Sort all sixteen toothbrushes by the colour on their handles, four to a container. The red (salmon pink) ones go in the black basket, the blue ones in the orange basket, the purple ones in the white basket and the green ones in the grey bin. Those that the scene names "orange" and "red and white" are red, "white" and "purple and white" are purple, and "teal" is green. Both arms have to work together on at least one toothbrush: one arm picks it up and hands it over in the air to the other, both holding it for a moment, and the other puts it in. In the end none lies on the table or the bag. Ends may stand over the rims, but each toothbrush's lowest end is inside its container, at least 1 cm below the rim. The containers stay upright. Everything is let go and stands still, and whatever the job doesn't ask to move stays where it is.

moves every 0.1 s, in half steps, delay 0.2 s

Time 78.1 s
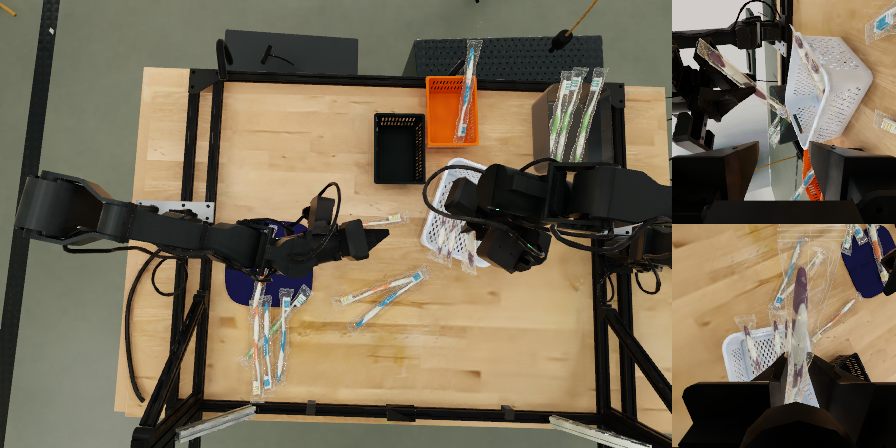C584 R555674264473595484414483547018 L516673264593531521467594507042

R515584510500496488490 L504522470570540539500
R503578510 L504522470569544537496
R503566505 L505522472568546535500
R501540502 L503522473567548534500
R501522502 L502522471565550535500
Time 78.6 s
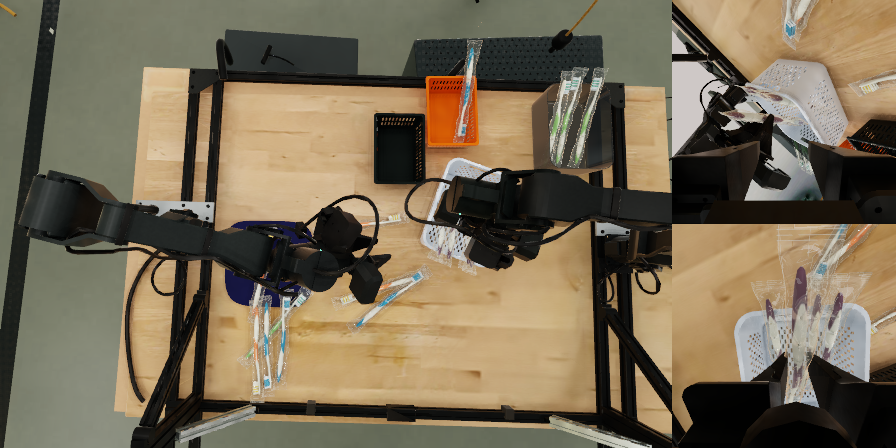C584 R561692264493598483409500542018 L517678257585550513456556570040

R498508501500500500514 L502524471564554533500
R500504500500500500509 L504524470561558532500
R501500502500500500507 L504522470559560531500
L502520471558562530500
L502520471555566529500
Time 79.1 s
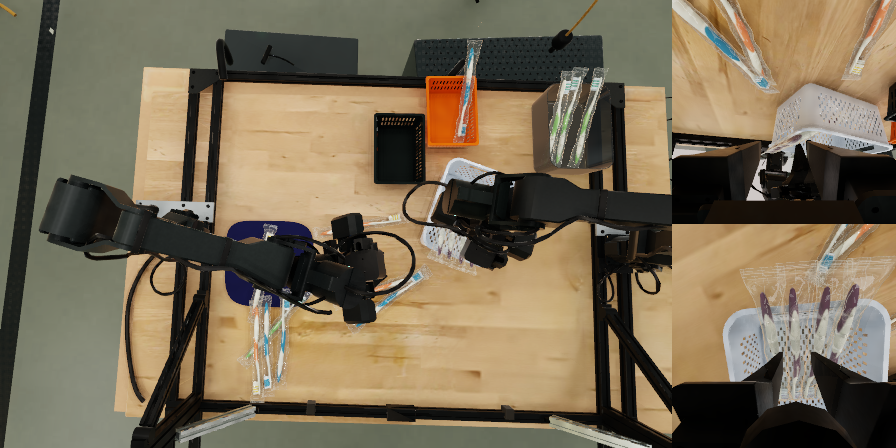C584 R562697265493598483409501541026 L518684250573568506492499600039

L502522471553568530500
L502522471549570530500
L502524471546570529500
L501522469542574527500
L502522471542576527500
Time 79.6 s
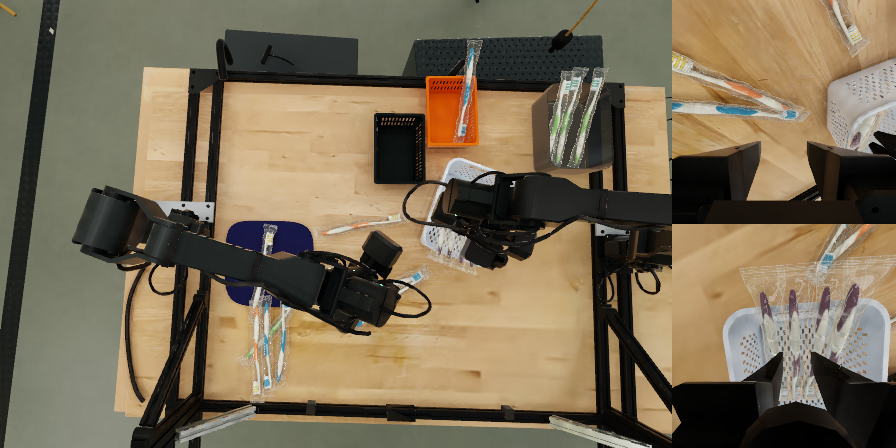C584 R562697265493598483409500541026 L518690244555584502552464577039

L502522471538578527500
L501522469535578526500
L501522472530580525500
L500524470528582526500
L501522472524582526500
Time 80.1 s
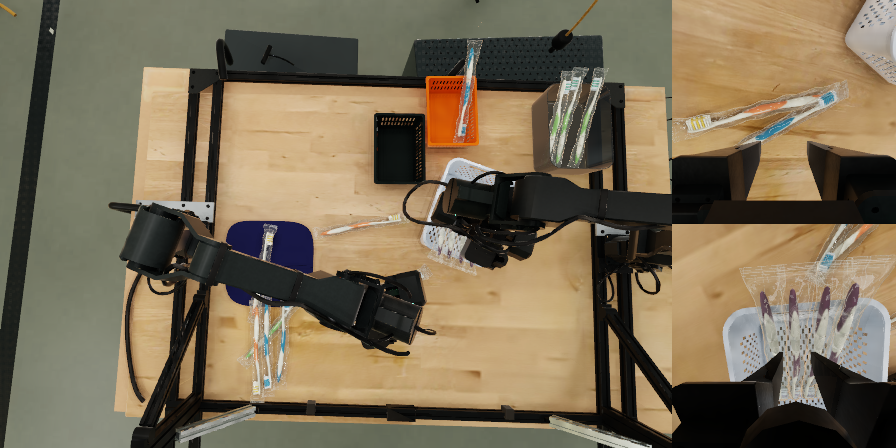C584 R562697265493598483409501541026 L518695237534594500593467514039

L501522469522582527500
L501522469516584525500
L500524470513584527500
L501530477510568522500
L500536484507552517500
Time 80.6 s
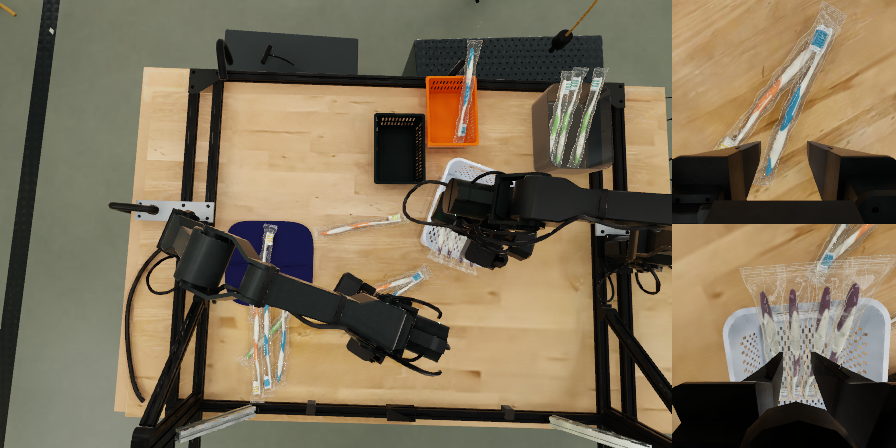C584 R562697265493598483409501541026 L519701229510599499582491443039

L500534491503528510500
L502526495500510504500
L501514497
L500506500
hold
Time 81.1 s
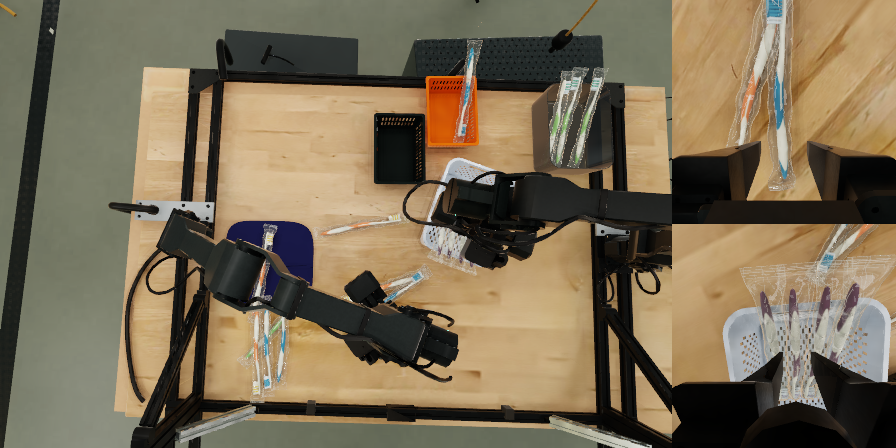C584 R562697265493598483409501541026 L519708226499600501560501420039

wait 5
R500486500 L500510500
R501472502 L500522500
R504444507498508505505 L500538500
R509426511496514509505 L500544500
R512416514491534521523 L500536500
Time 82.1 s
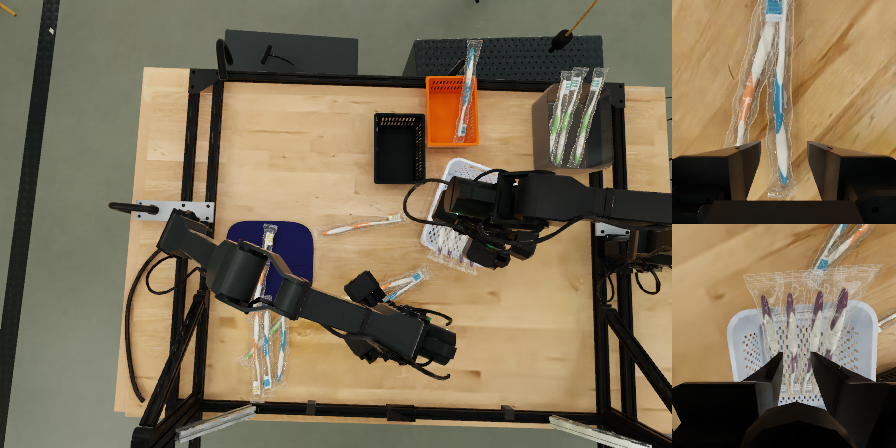C584 R561693265492598483409500542027 L519711226499600501561501420039

R515416515485552531520 L500524500
R518418515477564540533 L500512500500500500462
R521418518474566547523 L500504500500500500462
R521416518468564550521 L498502501500500500475
R522414520464562550510 L498502501500502500482
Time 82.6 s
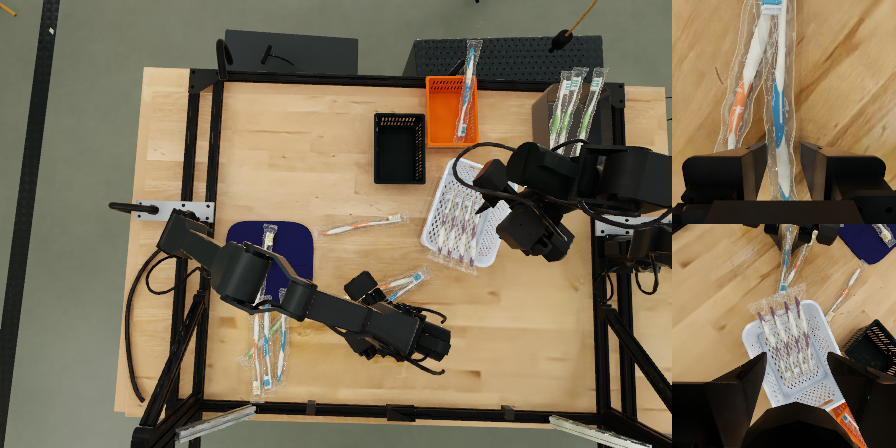C584 R565672269461590481434487574064 L519718226500600500561500420023

R524412519461554549505 L498502501500500500482
R524414519461548549500 L498502501501500502482
R518438513470534537500 L498490501
R511458508481520524500 L500474500
R506482503491508509500 L500450500
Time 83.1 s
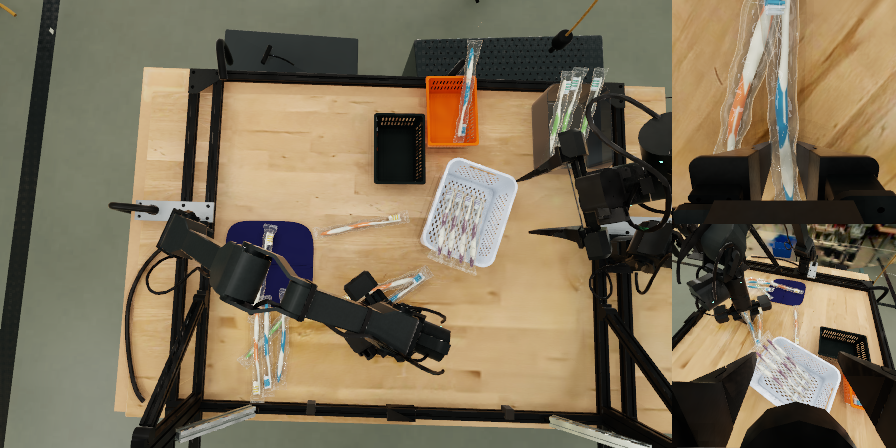C584 R570650273421560488482496598079 L519717226500600500561500420019

R503494501 L502430499
L502438499
L500456500
L501478497
L503488498
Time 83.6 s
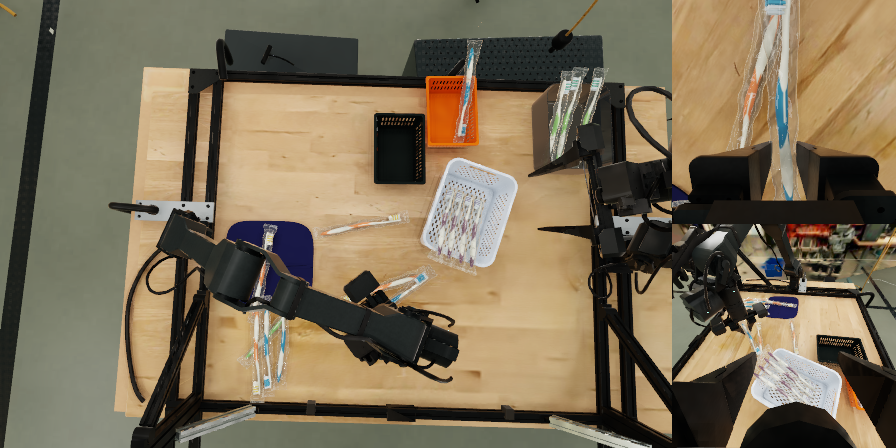C584 R571647274416553490488501599079 L518706226498600501561502420019

L503494498
L502496499
L502496499
L502496499
L502496499
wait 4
L501488502498500497490
L499474503
L507444521493498483490
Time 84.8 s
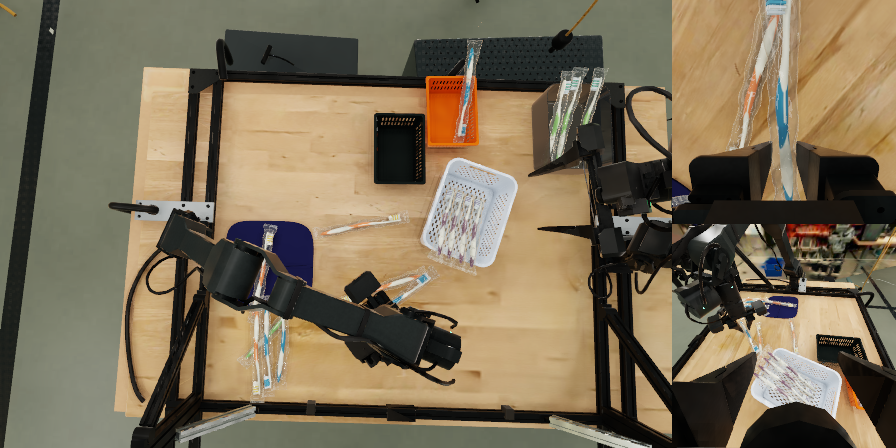C584 R571647274416553490488501599079 L519704226499600501561501420019

L514422533487494473490
R490498506492506507495 L521406555482492455490
R479498507486514512495 L528402567477490442490
R458498514465524524482 L531404579479492434490
R442498519452532534485 L532404583482490427490
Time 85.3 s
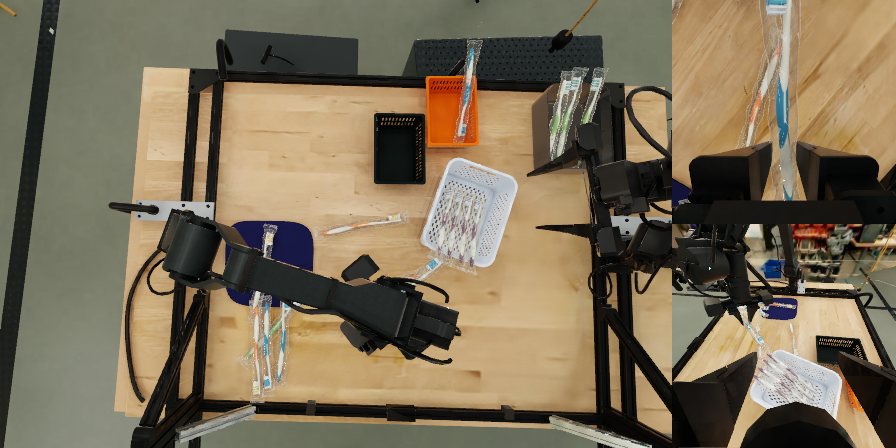C584 R569647274414551491491503600076 L522687234523597491562478424019

R431498525441532542484 L533410584488490424490
R429498524434528546491 L534414589493490422490
R432498522436520545495 L532426590499490420490
R433498519438512544500 L531434593503490420490
R435498516456506532500 L527448586510488423490
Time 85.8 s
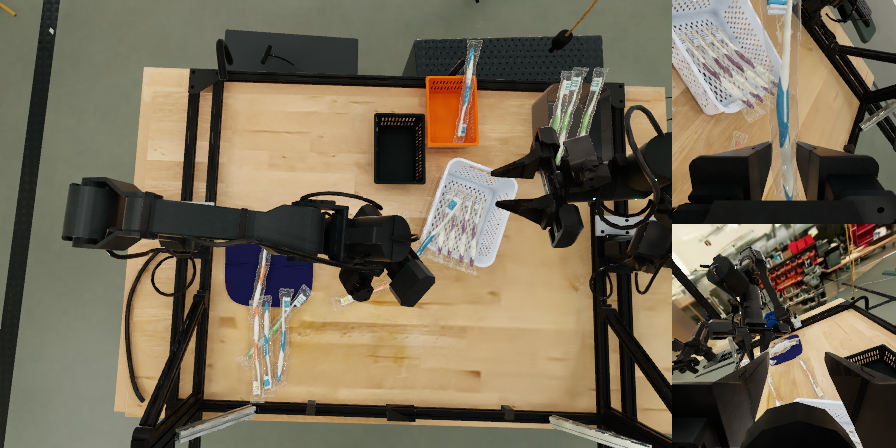C584 R554647280402519498508547588053 L531665256578561485538435434019

R439498509471502521500 L524460580513488429490
R441496505487502510500 L516478557510492448490
R444496502 L510490538507494467490
R459496500 L505494513503498485490
R474498499 L500502504
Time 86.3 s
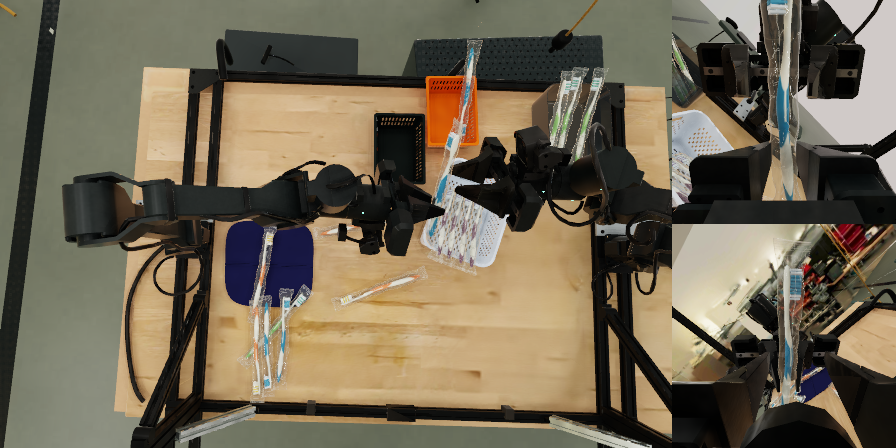C584 R538647283400499502500571570053 L538654275599509495503428431019

R489500501500500500460 L500500500
R497498502501500502460
R498500501502500499460
R498498501502500499479
R499498498500500500482
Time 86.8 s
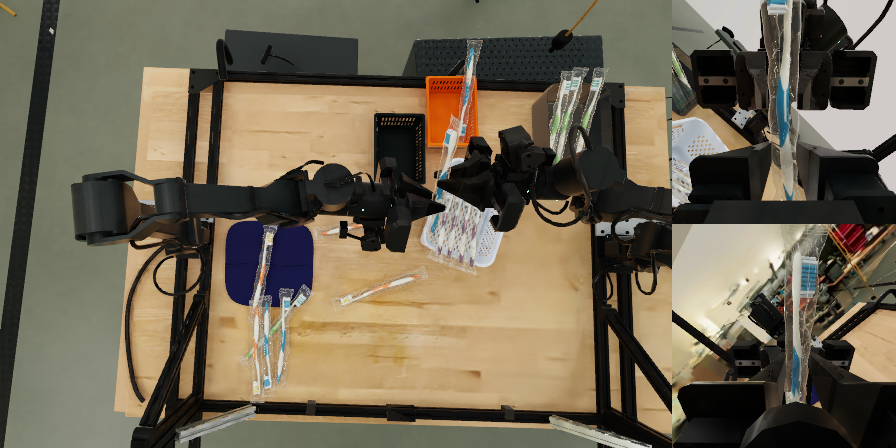C584 R533646283400498501500571571020 L539654276600506496501428430019

R500502500500500500482
R500502500500500500482
hold
hold
hold
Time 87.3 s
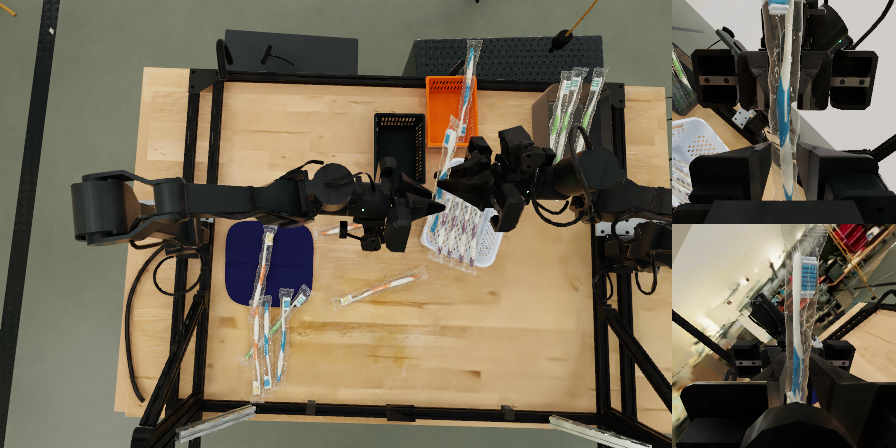C584 R533646283400499501500570571019 L539654276600506496501428430019

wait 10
L500500500500500500524
L500500500500500500524
L500498500500500500520
hold
hold
hold
hold
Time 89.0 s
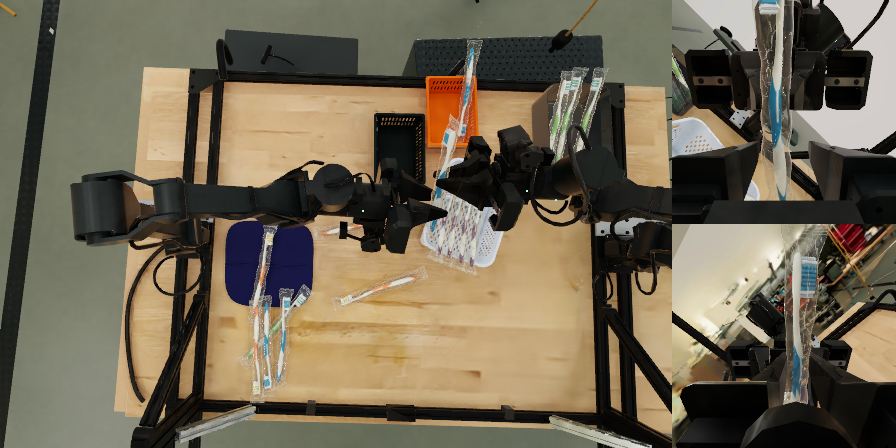C584 R533647283400499502501571571019 L539654275600505495500429430042

R507498501 L487502501
R514500501 L471502502
R524514519497508490490 L451508502490500506500
R529524536492514482490 L439512502482498512500
R528542571484528463490 L451530502460494527500
R523556595480540452490 L465542503441492538500
R523562611478548444490 L476550502429486544500
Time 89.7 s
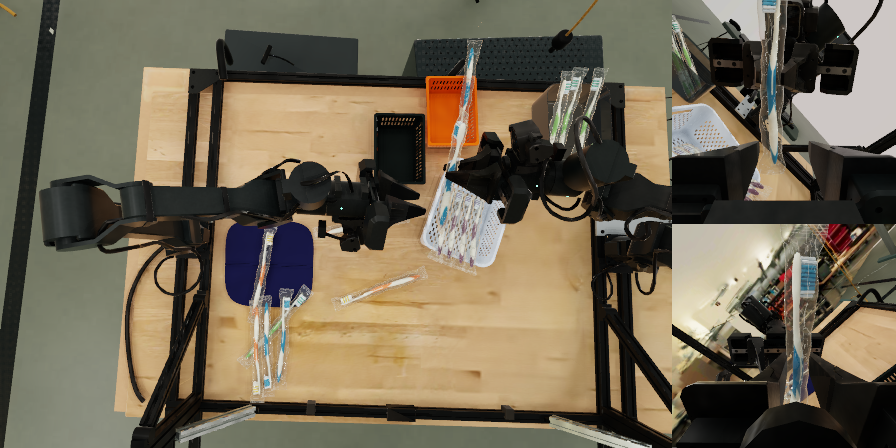C584 R538649288401508509512572568019 L529655276599511496506423437042

R521564616479548443490 L482550501427482545500
R523568620480548440490 L483552498427478545500
R524568617482546439490 L482550501430472546500
R524566617484544438490 L482552501432466550500
R526566616485542437490 L482554501433464549500
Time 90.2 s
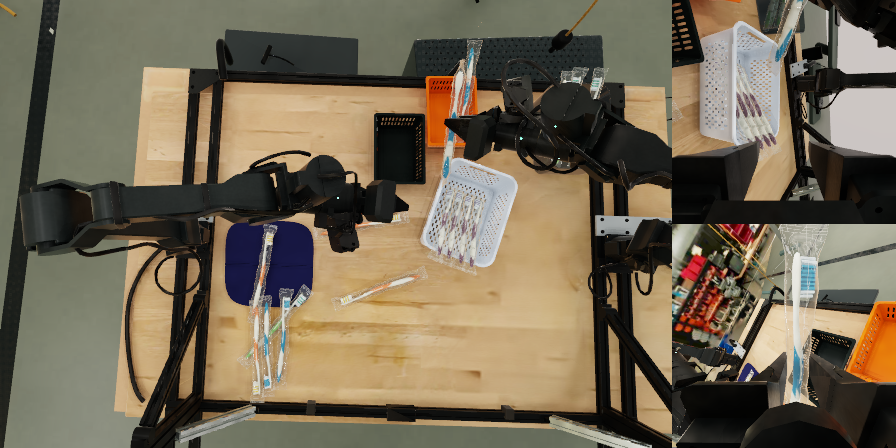C584 R544666316427557539569561539019 L523667276589545495545411494042

R526566612487540436490 L482554501438458549500
R527566611486538434490 L481552499440456549500
R523568590490530446490 L481552499443452550500
R517572568492522457490 L479552500446448551500
R507576533495512475490 L479552500451444552500
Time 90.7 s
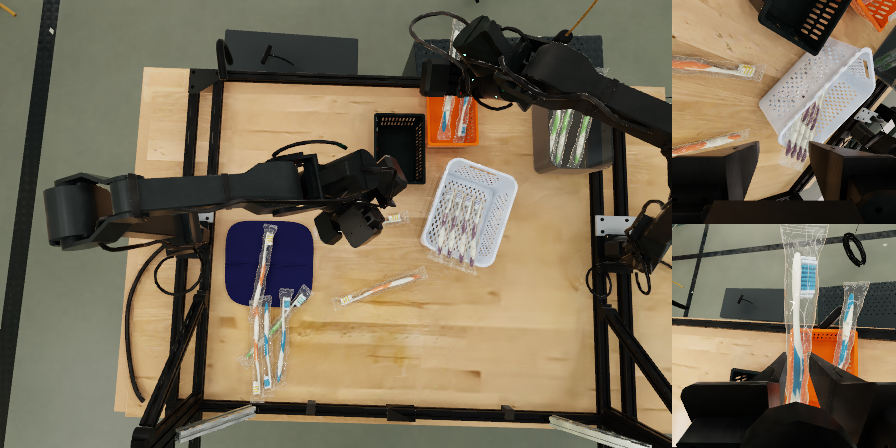C584 R551683344484587546599516505019 L518680276565575491566450556042

R503580505498504488490 L480550497454442553500
R500568496 L478552498460440555500
R498556497 L479550500464438554500
R499534498 L479550500470436553500
R500522500 L478550498474436556500
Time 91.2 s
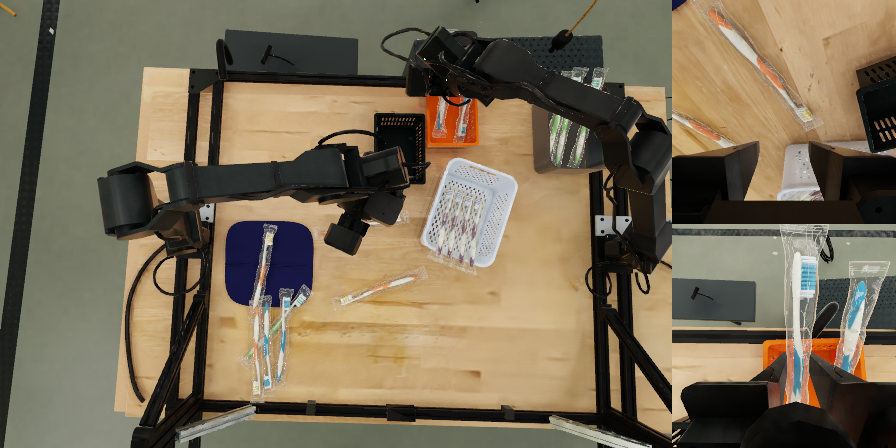C584 R553701349502590543600499498019 L512692276532593483536504593042

R501508502500500500514 L484552495480448546500
R500504500500500500508 L488552495486458537500
R500502500500500500506 L494542494493478520500
L496530493498492508500
L500516496
